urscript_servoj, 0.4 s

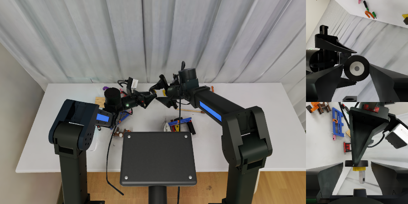R joints 16 120 80 -6 -42 70, 463 11 204, 32 77 -55, 40 41 82, 57. L joints -12 127 58 57 52 -27, 463 25 192, 46 -88 -13, 68 44 -58, 48. Camera 21 13 852, 52 1 -85, 2 -100 0
servoj([0.2774, 2.0957, 1.4036, -0.1080, -0.7283, 1.2144]) # right
rq_move(84) # right
servoj([-0.2009, 2.2176, 1.0111, 1.0000, 0.9009, -0.4756]) # left
rq_move(111) # left

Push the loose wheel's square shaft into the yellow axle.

servoj([0.2757, 2.0942, 1.4005, -0.1121, -0.7098, 1.2098]) # right
rq_move(82) # right
servoj([-0.2038, 2.2148, 1.0092, 0.9996, 0.9236, -0.4653]) # left
rq_move(242) # left
